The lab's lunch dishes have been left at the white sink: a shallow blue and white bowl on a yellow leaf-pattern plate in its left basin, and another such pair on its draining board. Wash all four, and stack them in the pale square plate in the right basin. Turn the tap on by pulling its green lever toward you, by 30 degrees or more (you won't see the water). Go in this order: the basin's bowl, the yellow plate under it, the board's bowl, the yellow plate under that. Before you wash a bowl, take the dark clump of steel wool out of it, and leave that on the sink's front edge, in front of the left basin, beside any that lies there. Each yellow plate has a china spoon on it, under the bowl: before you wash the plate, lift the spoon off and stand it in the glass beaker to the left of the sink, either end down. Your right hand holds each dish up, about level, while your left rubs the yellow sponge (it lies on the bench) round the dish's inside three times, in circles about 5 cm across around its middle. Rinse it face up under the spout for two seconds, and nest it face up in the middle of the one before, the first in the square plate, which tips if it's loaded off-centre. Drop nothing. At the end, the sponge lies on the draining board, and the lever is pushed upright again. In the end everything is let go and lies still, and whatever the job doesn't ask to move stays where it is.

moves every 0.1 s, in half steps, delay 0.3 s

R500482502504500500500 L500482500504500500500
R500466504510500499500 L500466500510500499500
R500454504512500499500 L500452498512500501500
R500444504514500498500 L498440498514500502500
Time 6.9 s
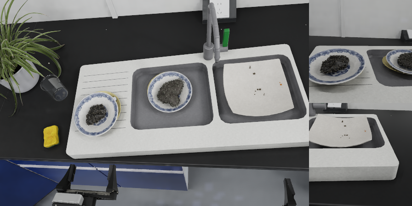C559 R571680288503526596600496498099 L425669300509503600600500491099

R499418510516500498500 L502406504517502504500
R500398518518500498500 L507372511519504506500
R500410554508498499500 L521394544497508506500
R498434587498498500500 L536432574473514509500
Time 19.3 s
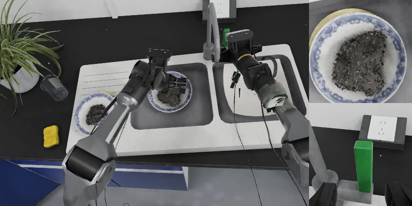C559 R534675405481539590598503520042 L478677370512589544597499476099

R500370484522498502500
R499368492524498501500 L500502514498500500500
R498366500524498501500 L501504528494498501500
R496358515524498501500 L502524534494498503500
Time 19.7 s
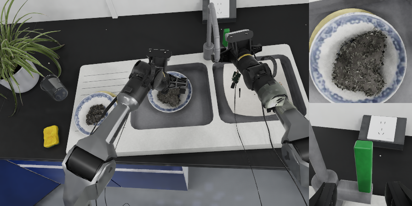C559 R534675405481539590598502520042 L478677370512589544597499476099

R496354523524498499500 L502550532492498503500
R498350520524500499494 L498576518492500503500
R500350516524500499494 L495588509492500501500
R503352506524500501489 L494588505496500498495
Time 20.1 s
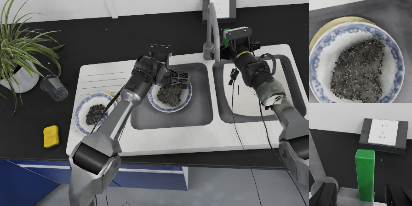C559 R533674409480537591598502520042 L479677374511589544597499476099

R502352500522500502492 L496586504498500498495
R503352490522500500483 L496570504
R504354483522500502486 L496556504
R502352480524498501493 L494538505498498498475
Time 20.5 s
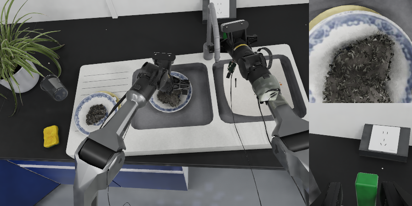C559 R532674415480537591598502520031 L479689375510591541597500476096

R502352478527498503500 L494526503498498498475
R498348466532498502500 L492520503498498500460
R497346456539498504500 L492518501498498500462
R498354446543498507506 L492520499498498500476
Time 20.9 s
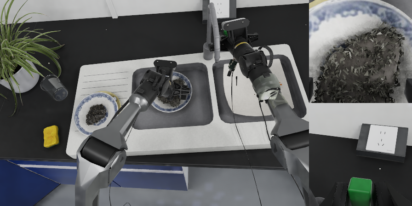C559 R533674416481538591598501520019 L480697375511590541597500475077

R499362440543496507500 L490524497494496501493
R499372436545498511500 L490498497496496500500
R501378436544498513500 L490470497498498500500
R499384440542498513500 L491438489
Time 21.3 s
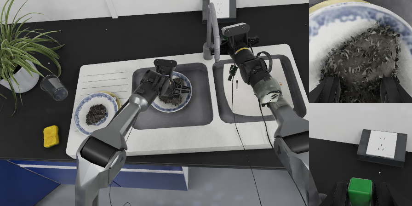C559 R533674413480530593598498521020 L480696376512590543597499475035

R500388444540498516500 L494408485
R498388450536498516500 L504414443500506500500
R499388456532498515500 L513438402498512500500
R500384466526500513507 L525478366496516502500
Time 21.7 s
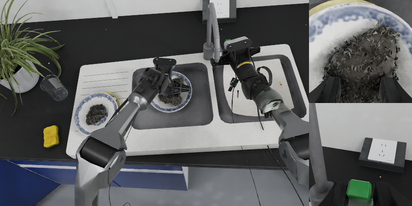C559 R534676407479517596597496522021 L479692375511590542597499476034

R499378472522500514500 L530506354496518502500
R499374476521500512514 L528518354498518502500
R498374478521498510513 L524520356498518500500
R499370470519498510509 L521538377496514500500
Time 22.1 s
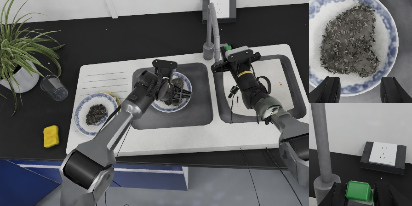C559 R534678403478510597597496522021 L481682360513591540595500470034

R500364462517498512500 L517556396496512500500
R499370438510498519500 L509584433494508503500
R499376420503498524500 L504602461494504505500
R501384397495498531500 L498590484494500505500
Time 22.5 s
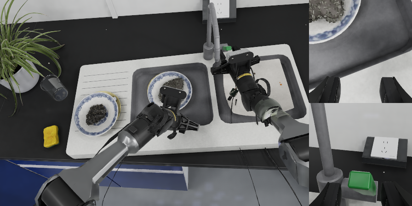C559 R533680401478512597598501522035 L486683337517591539592499461034

R503390383490500535500 L497578494494500505500
R504396373484502540500 L496558496495500507540
R501404367483502542500 L496544496495500507540
R497414365479504545500 L493536495495500507540
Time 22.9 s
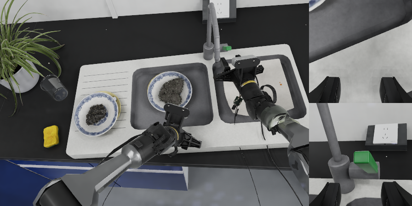C559 R534679390478521595597515520035 L487693330519591538591499458034

R493422368477506547500 L493534495495500507526
R475434380469506550500 L488510497494498505513
R460442392464508556500 L484486502496498504500
R432446411460510561500 L468450504496498504500
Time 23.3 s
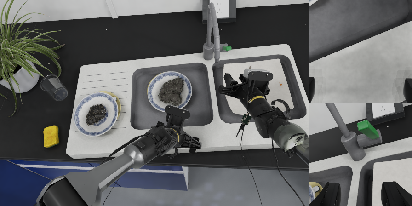C559 R534676369476535591592539510035 L487696330519590538591499458085

R411448425461510563500 L458420505496496504500
R395462441456512557500 L422412507494492503500
R388470450450514556500 L394416506492490503500
R388476470448512538500 L354456508492482501500
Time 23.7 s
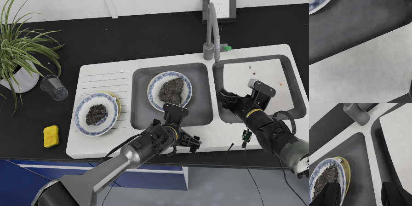C559 R526676353470550581576564489035 L485689331518590539591500458093

R390486486446508522500 L330492511492476499500
R406488506450494504500 L316522510494472499496
R422486521455480493500 L314534511494470501500
R443480527469464491500 L316530514498470500495
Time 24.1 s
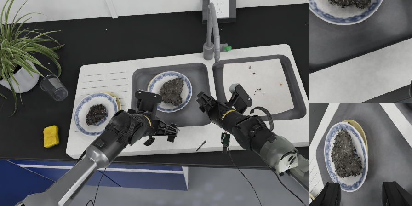C559 R506679347462565565555573460035 L467673333517589542594498466093

R456474523479454492500 L317526518500468500500
R473462513492456497500 L315526521500466500500
R480450500500462502500 L314528525500466500500
R491436489504476504500 L313524523500466498495
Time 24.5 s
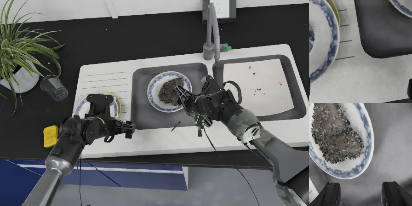C559 R491687353459581541562558446035 L435673334509588546599499484088

R498424484509486505500 L313522523500466498495
R504418483509492505500 L315522523502468496500
R504416483509492505500 L317526522503470494500
R506416483509494505500 L345564517503476492500
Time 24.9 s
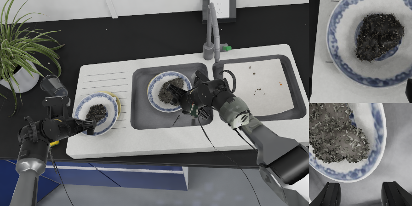C559 R487693356455584529570554453035 L407673336499587549600501501085

R506416483509494505500 L370598510503480490500
R506418483509494505500 L410622508501488490500
R506418483509494507500 L440630503501492490500
R506418483509494507500 L468608502499494490500
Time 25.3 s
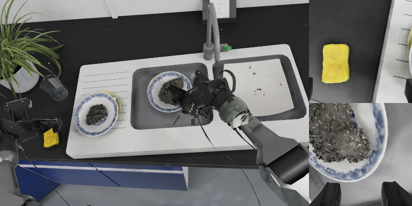C559 R487693356455584529571554454035 L374676337488585551598502520083

R506418483509494505500 L482582500499494490500
R506416485509494505500 L492552501499494490500
R506416485509494505500 L498538500499496490500
R506416485509496505500 L502530500499496490500
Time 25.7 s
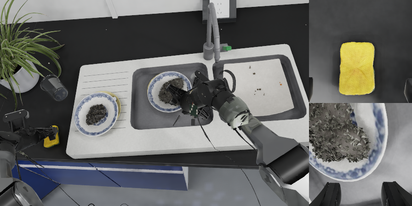C559 R487693356455584529571554455035 L365690337488585551598501522083

R506418483509494505500 L504530498499494490500
R506418483507494505500 L504530498499494490500
R506418483507496505500 L504530498497494490500
R508418483509496505500 L504528498497494488500
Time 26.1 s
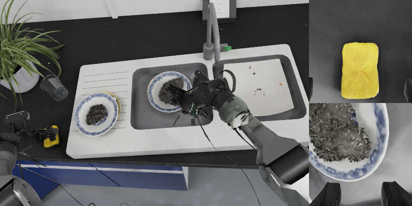C559 R487693356455584529571554455035 L363693338488585552598501522083

R508418485509496505500 L504528500499496488500
R508420485509496505500 L504526500499496490500
R506418483509496505500 L504528498497496490500
R508418485509496505500 L504528498497496488500
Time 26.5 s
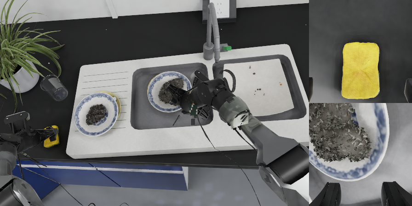C559 R487693356455584529571554455035 L363693338487585552597501522083

R508418485509496505500 L504528498497496488500
R506418485509496505500 L504528498497496490500
R506418485509496505500 L504526498497496490500
R506418483509496505500 L504526498497496490500
R508418485509496505500 L504526498497496490500
R508418485509494505500 L504526498497496490500
R508420483509494505500 L504526498497496490500
R508418485509496505500 L504522498499496490500
R508418485509496505500 L504514500499496492500
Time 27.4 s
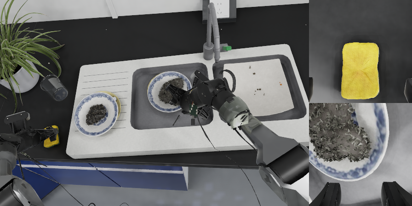C559 R487693356455584529571554455035 L363694338488585551598501522083

R506420483509496505500 L504508500
R506420485509496505500 L504506498
R508418485509496505500 L502506498
R506418483509496505500 L504506498
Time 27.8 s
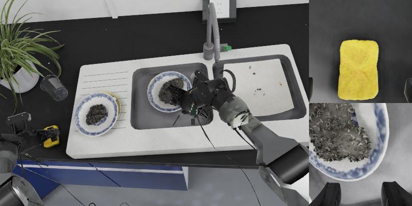C559 R487693356455584529571554455035 L363696338489585551597498524083

R506418485509496505500 L504506498
R513408470507494505500 L506482501502500498500
R517396456507494505500 L510460503504502498500
R544382441513508507500 L521422504
R569368430519520508500 L528388503504504500500
R602382455530546513500 L564376511502506500500
R625404480538564518500 L597380517500510500500
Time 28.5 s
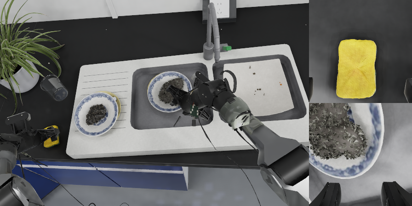C559 R488692353455585528571553454035 L364694338490586551597497524083

R636426497539570526500 L638422531496516496500
R639438505540568530500 L659462539493520495500
R611436504535550526500 L671494549493522495500
R581434503531534523500 L671502555493524495500
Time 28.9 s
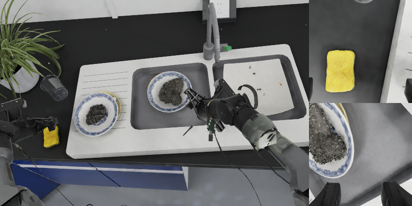C559 R503685347462580547555560442035 L374675340492585552598497520083

R544432501524514513500 L669500558496522496506
R524434499519504506500 L669500558496522496506
R512436499516500502500 L669500556494522499507
R510438497514498500500 L669498554492522501500
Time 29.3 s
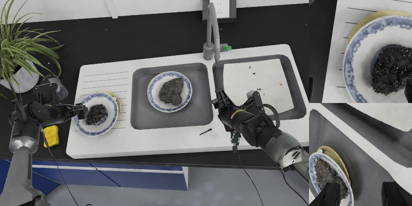C559 R520685348471570565529571436035 L402672348502587549600495506084

R510438497514498500500 L667494554494520505505
R510438497514498500500 L667492552495520507500
R510440497514498500500 L661494551497518508500
R510440497514498500500 L652496547499516508500
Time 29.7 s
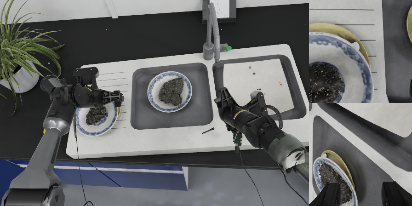C559 R521685348471569567526572436035 L431672358509589545600493493092

R510438497514498500500 L633510540501510508500
R510440497514498500500 L618522533503508508500
R508438497514498500500 L598534527507504507500
R508438497514498500500 L581536527511502505500
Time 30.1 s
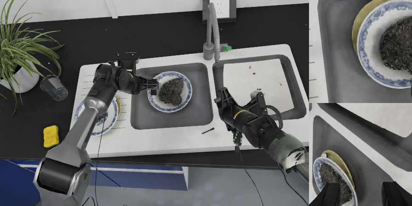C559 R521685348471569567526572436035 L459674367512591541598495482094

R510440497514498500500 L557524522510500503500
R508438497514496500500 L541510522512500501500
R508438495514496500500 L520490516512500501500
R509440495514496500500 L508476513512502501500
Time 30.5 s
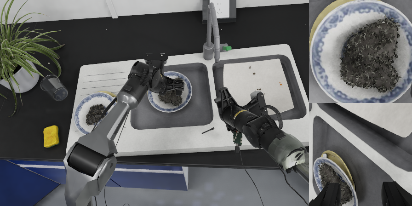C559 R521685348471569567526572436035 L476684370510592539598498480094

R510440497514498500500 L501468510512502501500
R510440497514498500500 L499466510512502501500
R510440497514498500500 L499466508510502501500
R510440497516498498500 L499466508510502501500
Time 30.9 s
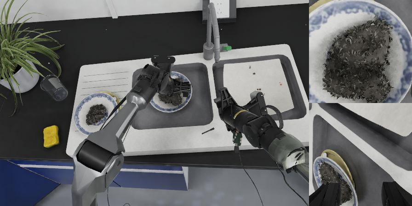C559 R521685348471569566526573436035 L480688371510592539598498480094

R510440497516498498500 L499468508510502501500
R510440497514498500500 L499468506510502501500
R508440495514496500500 L499468506510502501500
R506440495514496500500 L499470506510502501500
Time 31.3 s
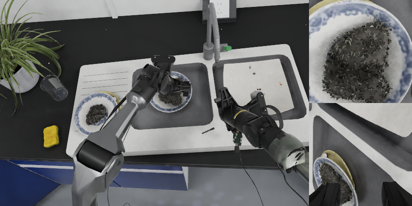C559 R521685348471569567526573436035 L480688372510591540598498480094

R508440495514496500500 L499470506510502501500
R508440495514498500500 L497470506510502501500
R508440495514498500500 L497470506508502503500
R509440495514498500500 L497470506508502503500
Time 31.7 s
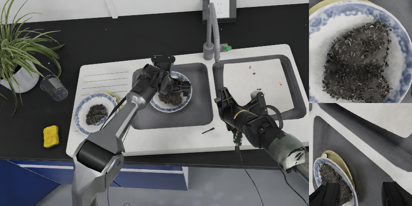C559 R521685348471569567526573436035 L480688372510591540598498480094

R508440495514496500500 L496470504508502503500
R508440495514496500500 L496470504508502503500
R508440495514496498500 L496470504508502503500
R509440495514498498500 L496470504508502503500
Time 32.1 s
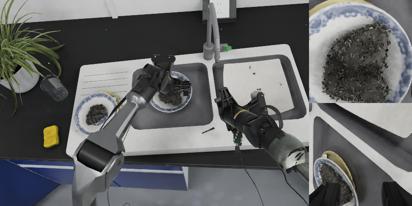C559 R521685348471569567526573436035 L480687372510591540598497480094

R510440497514498500500 L496472504508502503500
R508440495514498500500 L496472502508502503500
R508440495514496500500 L496474502508502501500
R508440495514496500500 L498474502506502501500
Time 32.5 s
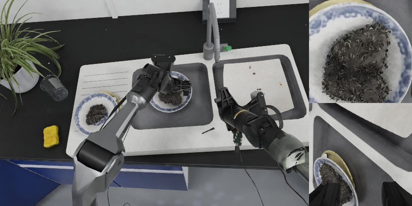C559 R521685348471569567526573436035 L480687372510591540598498480094

R508440495514496500500 L498474502506502501500
R510440497514498500500 L498474502506502501500
R510440497514498500500 L498474502506502501500
R510440497514498500500 L498474502506502501500
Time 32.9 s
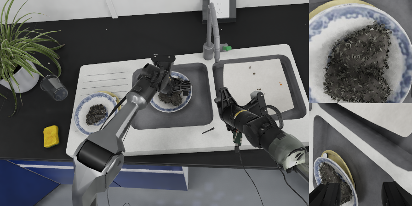C559 R521685348471569567526573436035 L480687372510591541598498480094

R510440497514498498500 L498476502506502501500
R510440497514498498500 L498476502506502501500
R510440497514498500500 L498478500506502501500
R508440495514496500500 L498478500506502501500
R508440495514496500500 L498478500506502501500
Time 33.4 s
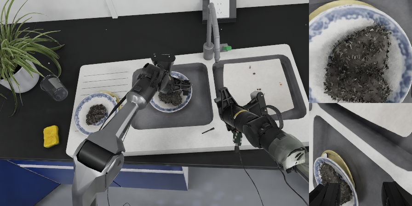C559 R521685348471569567526573436035 L480687373510591541598498480094

R508440495514496500500 L500480500
R510440497514498500500 L500480500
R510440497514498500500 L500486500
R510440497514498500500 L498490500
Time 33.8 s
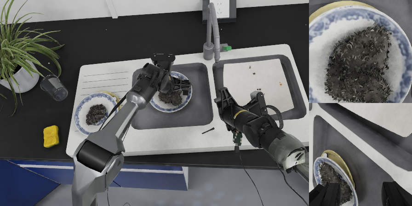C559 R521685348471569567526573436035 L480686373510591541598499480094

R510440497514498498500 L498490500
R510440497514498498500 L498490500
R510440497514498500500 L498490500
R508440495514496500500 L498490500
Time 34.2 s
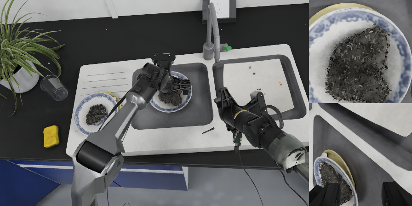C559 R521685348471569567526573436035 L480685373510590542598499480094

R508440495514496500500 L498490500
R508440495514498500500 L500494500
R510440497514498500500
R510440497514498500500
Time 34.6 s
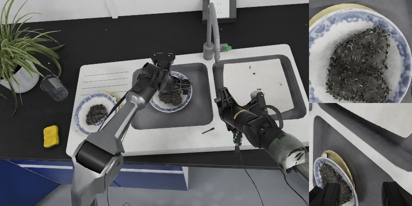C559 R521685348471569567526573436035 L480685373510590542598499480094

R508440495514496498500
R508440495514496498500
R508440495514496500500 L501516506500498500500
R508440495514496500500 L501532512498496500500
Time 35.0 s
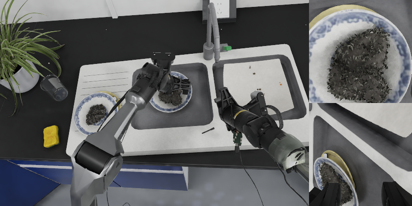C559 R521685348471569567526573436035 L480684373510590543598499479094

R508440497514496498500 L502552518496492500500
R510440497514498500500 L500568522492490501500
R510440497514498500500 L498574518492490503500
R510440497514498500500 L495570513494492503500
R510440497514498500500 L495554509498494500500
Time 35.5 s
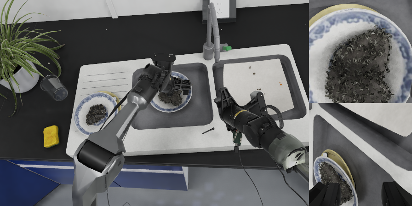C559 R521685348471569566526573436035 L480688374508590542598500481094

R510440497514498500500 L496544504
R510440497514498500500 L496532502498496500495
R510440497514498500500 L494524503498496500495
R508450497512498499500 L494522501496498500491
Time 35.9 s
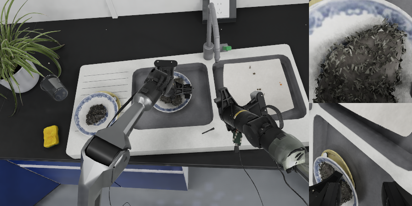C559 R521685348471569566526573436035 L480698375506591541599500484094

R506466497508498499500 L494524499496498500491
R504484498 L494524499496498502491
R504492498 L494524499496498502491
R502492496 L492522499496498500491
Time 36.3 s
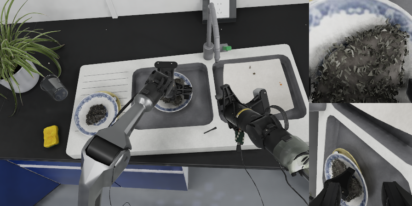C559 R522679348470565570526576441035 L480699376507591541599500484085

R502492496 L494522497496498500491
R502492496 L494522497494498501491
R502494496 L492520497494496503491
R502494496 L491520495494496503491
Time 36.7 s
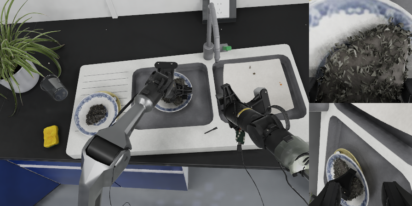C559 R522678349470565570527576441035 L480700376507591542599500484073

R502494496 L491520495494496503495
R502494496 L491520495494496503495
R502494496 L491520495494498503495
R500496498 L491520495494498503505
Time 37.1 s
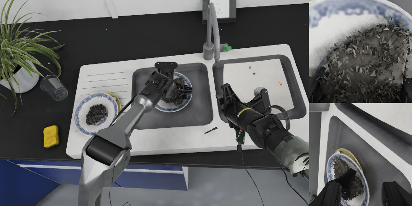C559 R522678349470564570527576441035 L480700376507590542599500484069

L492502497
L492482499496498500500
L494466497
L496454496500498500500
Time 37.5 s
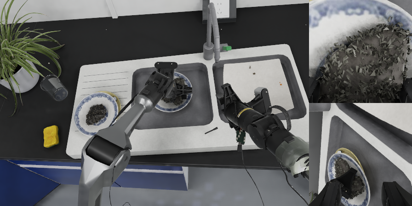C559 R522677348470564571527577442035 L480700376507590542599500484069

L495438492
L497426488
L498434486
L500448486
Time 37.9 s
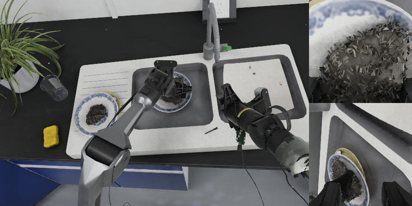C559 R522677348470564570527577441035 L480697375506591541599501485069

L501470490
L501484494
L502490496
L502492498
